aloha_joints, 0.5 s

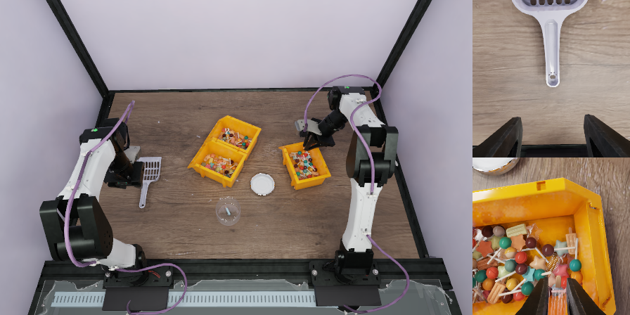R joints -2 129 108 -77 -29 -101, 409 -236 85, -11 48 -87, 99 12 -6, 13. L joints 5 85 67 -73 0 6, 240 332 135, -2 0 -100, 0 -100 0, 45. Camera -167 4 965, 52 1 -86, -1 -100 -1
[0.094, 1.485, 1.172, -1.274, -0.007, 0.108, 0.52, -0.032, 2.248, 1.888, -1.339, -0.499, -1.756, 0.15]

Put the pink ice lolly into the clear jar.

[0.094, 1.485, 1.172, -1.274, -0.007, 0.108, 0.52, -0.039, 2.216, 1.895, -1.374, -0.535, -1.765, 0.00]
